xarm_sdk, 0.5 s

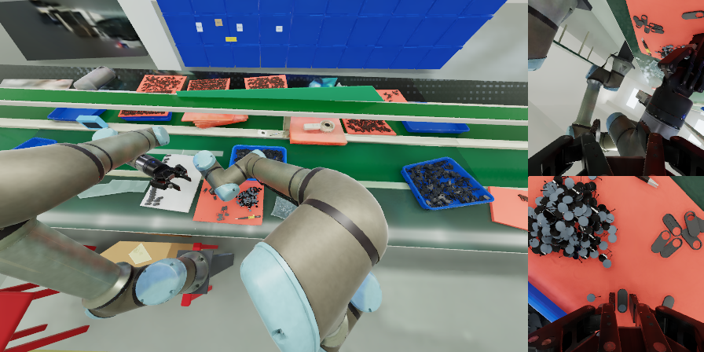R 373 206 21, 0 0 -100, -64 76 0, 22. L 327 323 221, -42 -91 0, 82 -38 -42, 54. Camera 95 -11 773, 44 1 -90, 2 -100 0
right.set_servo_cartesian([372.6, 206.2, 20.5, -179.9, 0.1, -139.9])
right.set_gripper_position(214)
left.set_servo_cartesian([327.0, 323.0, 221.0, -90.3, 65.1, 154.8])
left.set_gripper_position(528)

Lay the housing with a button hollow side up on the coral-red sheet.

right.set_servo_cartesian([371.5, 205.4, 18.5, -179.9, 0.1, -139.9])
right.set_gripper_position(207)
left.set_servo_cartesian([326.9, 323.0, 221.0, -90.3, 65.2, 154.8])
left.set_gripper_position(526)
